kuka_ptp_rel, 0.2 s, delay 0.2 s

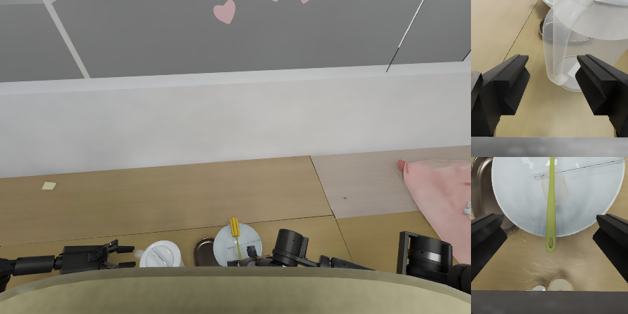R joints -66 90 18 -76 8 65 62, 376 -35 137, 34 21 -92, 20 -97 -15, 76. L joints -80 -73 74 -64 103 -76 -64, 382 374 172, 28 -75 -61, -94 -35 1, 44. Torso joints 409. Base. Camera 117 -1 1008, 66 0 -75, 0 -100 0

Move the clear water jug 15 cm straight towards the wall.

R: GRIP(77.1)
L: PTP_REL {A1 -0.48, A2 -0.53, A3 0.41, A4 0.84, A5 0.31, A6 0.64, A7 0.39}
L: GRIP(46.1)
